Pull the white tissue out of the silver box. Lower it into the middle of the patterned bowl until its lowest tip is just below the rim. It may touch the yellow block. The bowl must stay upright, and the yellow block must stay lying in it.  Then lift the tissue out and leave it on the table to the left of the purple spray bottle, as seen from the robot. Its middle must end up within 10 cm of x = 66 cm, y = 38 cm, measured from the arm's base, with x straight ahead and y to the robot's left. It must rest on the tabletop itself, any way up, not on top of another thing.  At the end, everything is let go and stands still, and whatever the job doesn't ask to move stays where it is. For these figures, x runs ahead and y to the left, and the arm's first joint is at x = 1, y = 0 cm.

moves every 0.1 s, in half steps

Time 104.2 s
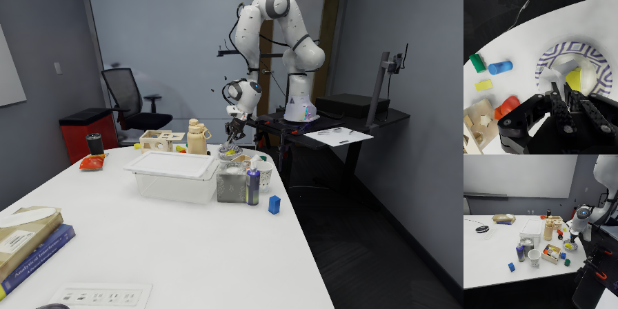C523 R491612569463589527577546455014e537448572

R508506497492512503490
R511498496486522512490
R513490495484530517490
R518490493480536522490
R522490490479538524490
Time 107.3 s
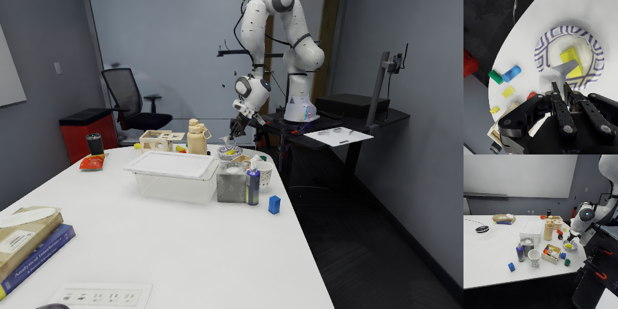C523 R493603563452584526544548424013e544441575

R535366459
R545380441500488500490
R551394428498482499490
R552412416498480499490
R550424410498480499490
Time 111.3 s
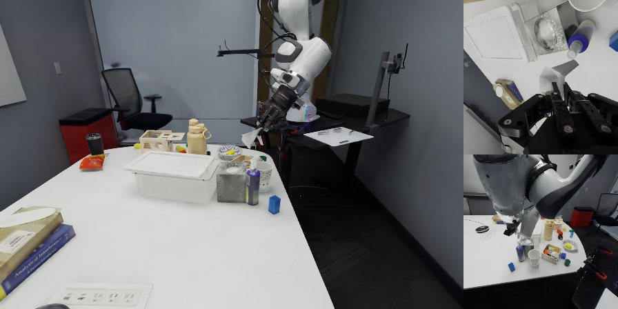C523 R517561450441580487576549456012e564441554

R510512413504488500490
R510512402502486501490
R509510419504488502490
R507520418504486502490
R507528414503484503490
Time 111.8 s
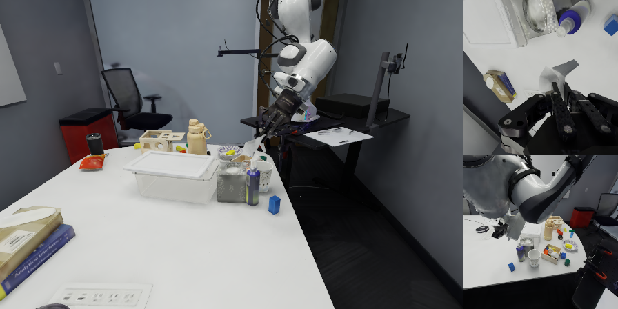C523 R518563436442580483578548460012e562448547

R507534403503482503490
R506530420503484503490
R505544424503486503490
R503556427502488505490
R502566425502488505490
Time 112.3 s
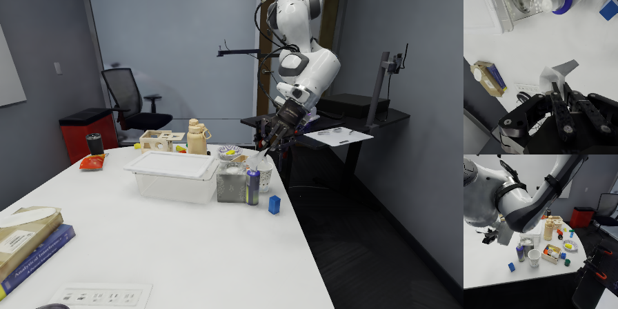C523 R519571424443580479581548465012e559458539

R503554438502490505490
R501564448502492505490
R501572457502492505490
R500584461502492505490
R501568468502494505490
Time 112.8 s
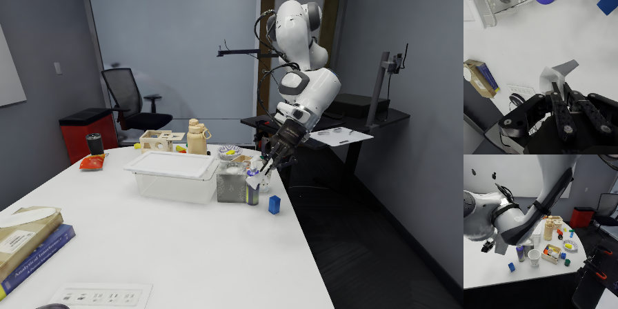C523 R519584418443580479581549467012e558470532

R504572471500494504490
R504576476498496504490
R505584478497496503490
R504568480497496503490
R504572480497496503490
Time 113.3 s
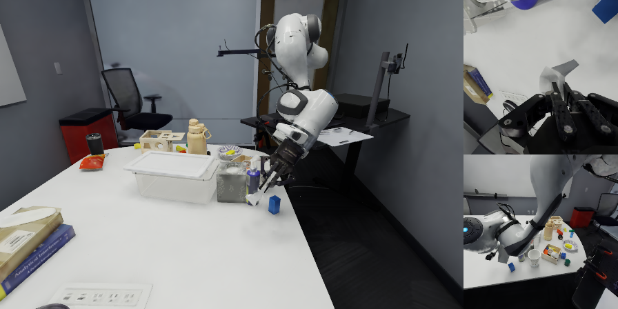C523 R519599418443580480581549468012e558480528

R504574480497496503490
R505576478496494505490
R507564479496494505490
R507556479496494505490
R507546479497496503490
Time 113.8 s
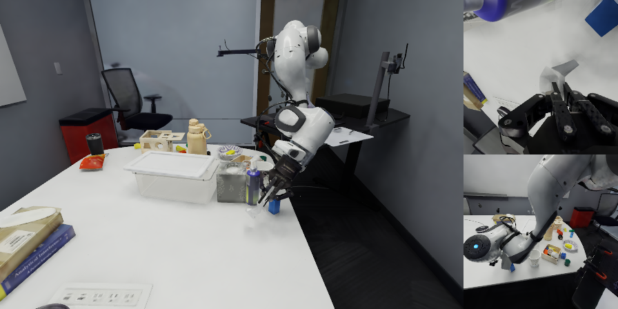C523 R519612418443580480581549468012e558490525

R505536478497496503490
R505530478496494505490
R507524479496494505490
R506520481496494505490
R508516482497494503490
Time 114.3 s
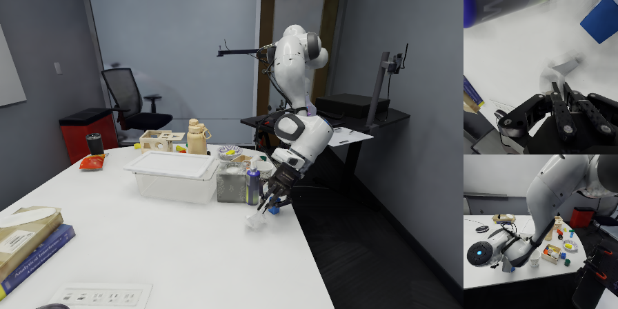C523 R519618418443580480581549468012e559496524

R508516482497494503490
R507516483497494503490
R507514483497494503490
R507510483496494505490
R507504483496494505490
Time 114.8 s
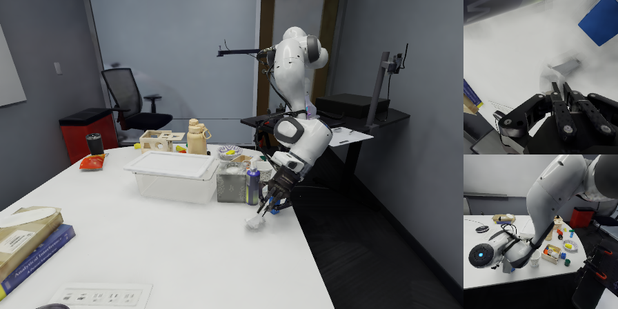C523 R519620417443580480581549468012e559498524

R509504484497494503490
R510504487497494503490
R510504487497494503490
R510504487497494503490
R511504490
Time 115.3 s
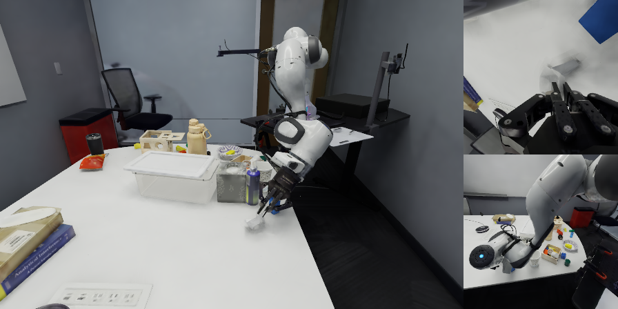C523 R519620416442579478581550469012e560498523

R509504493
R508504497
R504504500
R502504501
R501504503
R501504503
R501504503
R501504503
R501504503
R501504503
R501504503
R501504503
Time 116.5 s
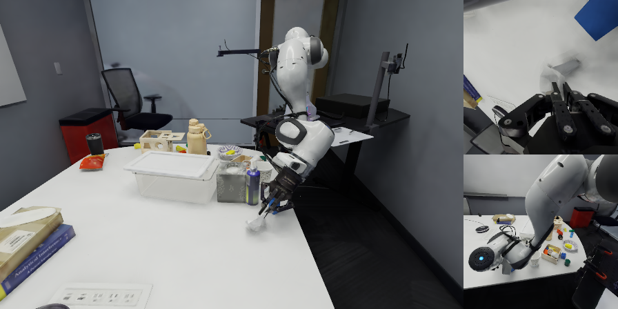C523 R520620415442578476581550469012e561499523

R501504503501502498540
R501504503501502498540
R501504503501502498540
R499500502503500499540
R496494498502500501533
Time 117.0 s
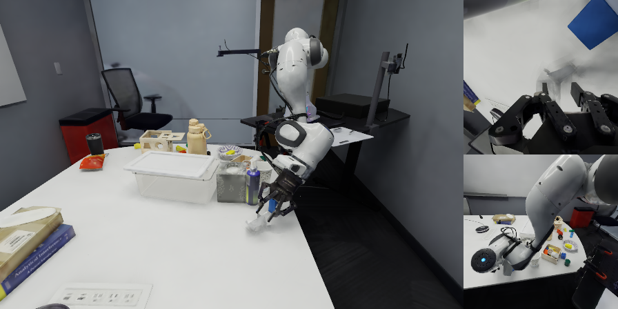C523 R521623416443579477581550469047e561500523

R494484493500500500523
R494480493500500500514
R495484496
R497488501
R500492504
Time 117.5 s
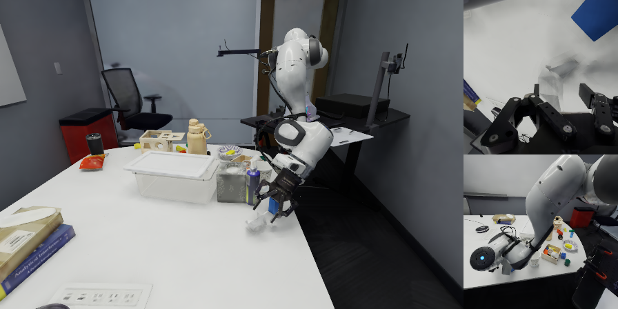C523 R520622415443579476581549468066e561500523

R500494504
R502496505
R501496507
R501498507
R501498507
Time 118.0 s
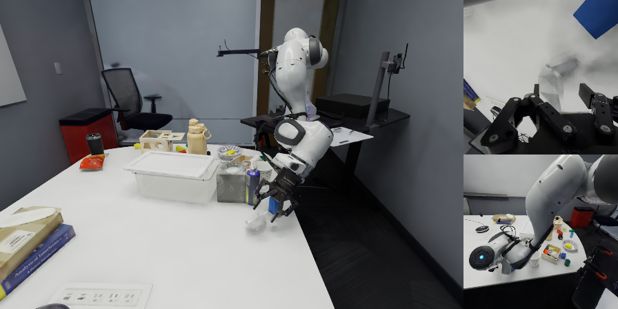C523 R520621415443579476581549469066e561499523

R507484509
R514470513
R522450514
R530432517
R535420520
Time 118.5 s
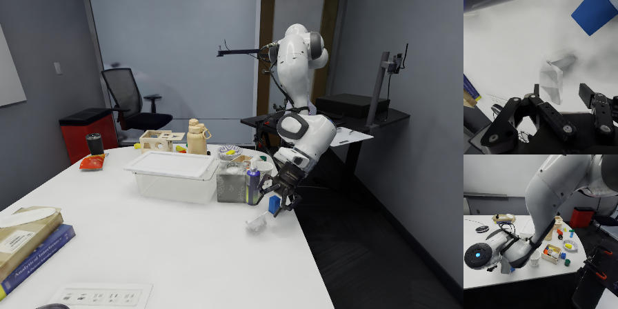C523 R523615415444579476582549470066e561493524

R540412524
R535422526
R528436525
R516462522
R508482517497506501500
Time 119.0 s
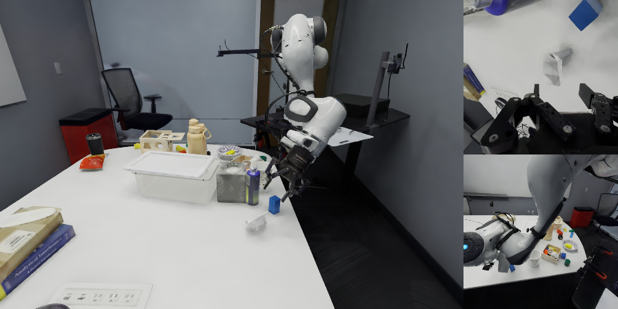C523 R528603417444579477582550472066e563481526

R503496512497506501500
R501500507497506501500
R501500503496506500500
R500498500495506502500
R499498497495504502500
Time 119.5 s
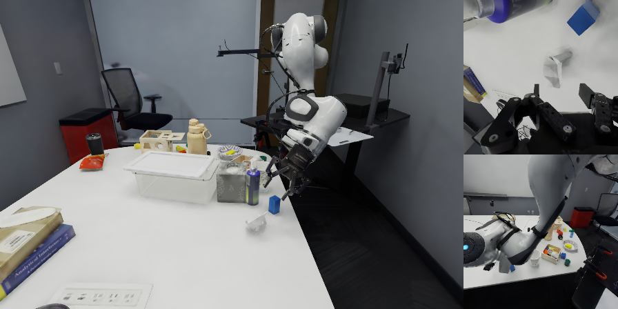C523 R529603419444579478582549470066e563479526

R499496497
R497496497
R494498498
R494498498
hold
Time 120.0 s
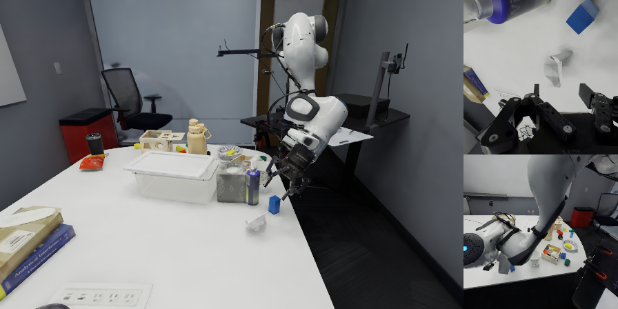C523 R528602419443579477581550468066e564479526

hold
hold
hold
hold
hold
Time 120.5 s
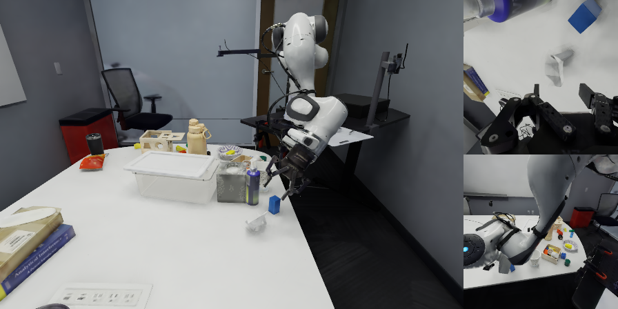C523 R528602419442578477581550469066e564479526

hold
hold
hold
hold
hold
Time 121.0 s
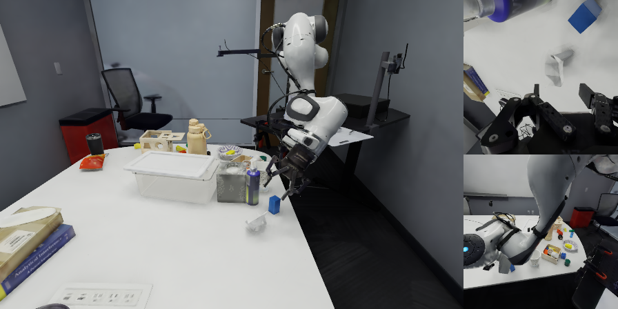C523 R528602419442578477581550469066e564479526

hold
hold
hold
hold
hold
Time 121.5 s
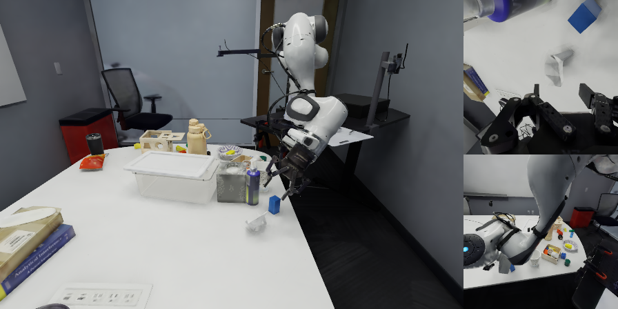C523 R528602419442578477581550469066e564479526

done
